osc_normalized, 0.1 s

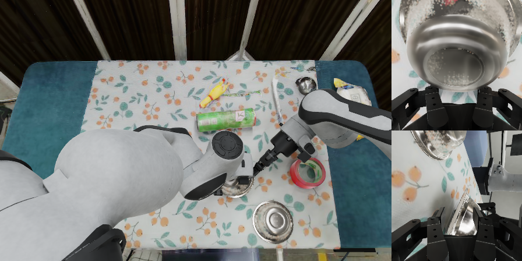R 404 -183 66, -62 65 -45, -31 32 90, 42. L 389 -67 17, 0 1 -100, -100 -5 0, 45. Camera 199 -12 850, 40 2 -92, 6 -100 0

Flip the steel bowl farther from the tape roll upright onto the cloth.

[-0.018, 0.002, 0.013, 0.023, 0.020, -0.104, 0.12, 0.000, 0.003, 0.000, 0.000, 0.000, 0.000, -0.06]
